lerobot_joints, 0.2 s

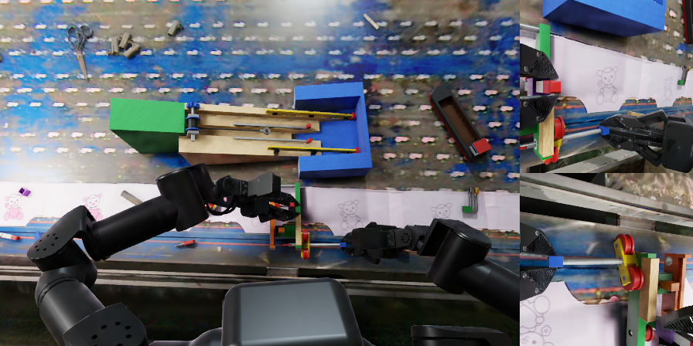R joints 3 -74 39 -131 -10 27 39, 218 -170 22, -1 51 -86, 100 1 -1, 12. L joints -43 49 -71 -119 35 39 -32, 307 -24 75, -7 -70 -71, -99 -1 11, 19. Camera 153 -7 1102, 24 7 -97, 1 -100 -7
{"right_j1.pos": 3.2, "right_j2.pos": -73.9, "right_j3.pos": 38.8, "right_j4.pos": -130.9, "right_j5.pos": -9.5, "right_j6.pos": 26.6, "right_j7.pos": 38.7, "right_grip.pos": 11, "left_j1.pos": -43.4, "left_j2.pos": 48.7, "left_j3.pos": -70.8, "left_j4.pos": -118.8, "left_j5.pos": 34.7, "left_j6.pos": 39.0, "left_j7.pos": -31.7, "left_grip.pos": 19}

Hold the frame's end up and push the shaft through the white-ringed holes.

{"right_j1.pos": 2.7, "right_j2.pos": -73.0, "right_j3.pos": 39.1, "right_j4.pos": -131.3, "right_j5.pos": -9.0, "right_j6.pos": 27.6, "right_j7.pos": 39.1, "right_grip.pos": 0, "left_j1.pos": -43.4, "left_j2.pos": 48.7, "left_j3.pos": -70.8, "left_j4.pos": -118.8, "left_j5.pos": 34.7, "left_j6.pos": 39.0, "left_j7.pos": -31.7, "left_grip.pos": 5}
